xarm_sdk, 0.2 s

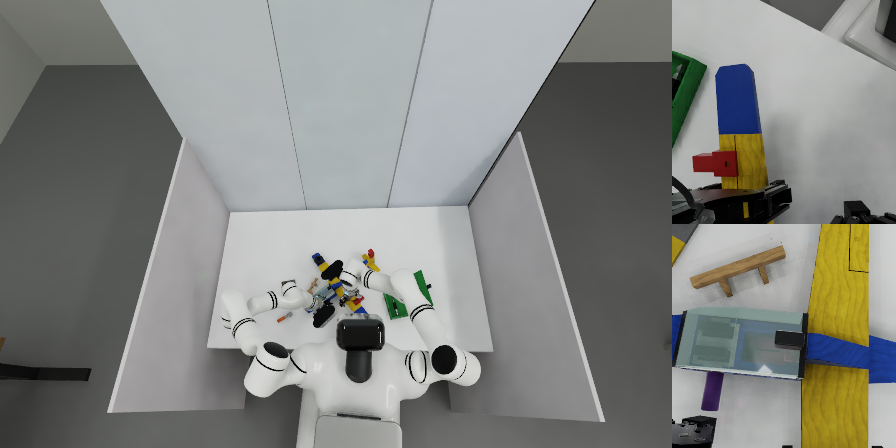R 307 12 69, 0 -1 -100, 65 -76 1, 61. L 259 100 60, 6 -33 -94, -59 75 -30, 0. Camera -90 41 1522, 46 2 -89, 0 -100 -2
right.set_servo_cartesian([307.1, 12.0, 68.9, 179.5, 0.3, 40.9])
right.set_gripper_position(832)
left.set_servo_cartesian([259.2, 100.1, 60.4, -162.4, -9.0, -144.4])
left.set_gripper_position(0)

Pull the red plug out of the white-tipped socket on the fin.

right.set_gripper_position(847)
left.set_servo_cartesian([257.0, 99.2, 63.2, -162.4, -9.0, -144.6])
